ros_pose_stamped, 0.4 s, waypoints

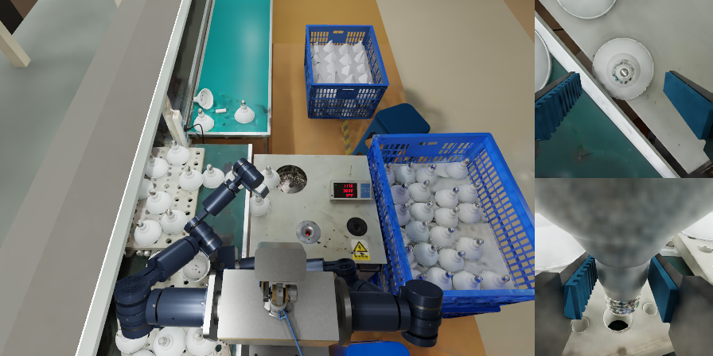R 183 310 164, -9 98 -19, 100 9 -1, 33. L 554 92 167, 19 -15 -97, -62 -78 0, 63. Camera -137 19 1407, 52 2 -85, 2 -100 0
right_pose: {position: {x: 0.1830, y: 0.3098, z: 0.1636}, orientation: {x: -0.520, y: -0.568, z: -0.427, w: 0.474}}
right_gripper: {position: 0.0328}
left_pose: {position: {x: 0.5537, y: 0.0924, z: 0.1672}, orientation: {x: 0.937, y: -0.328, z: 0.113, w: 0.040}}
left_gripper: {position: 0.0629}

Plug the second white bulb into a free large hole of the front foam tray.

right_pose: {position: {x: 0.1800, y: 0.3131, z: 0.1502}, orientation: {x: -0.521, y: -0.570, z: -0.425, w: 0.472}}
right_gripper: {position: 0.0264}
left_pose: {position: {x: 0.5595, y: 0.0879, z: 0.1271}, orientation: {x: 0.937, y: -0.328, z: 0.111, w: 0.039}}
left_gripper: {position: 0.0621}
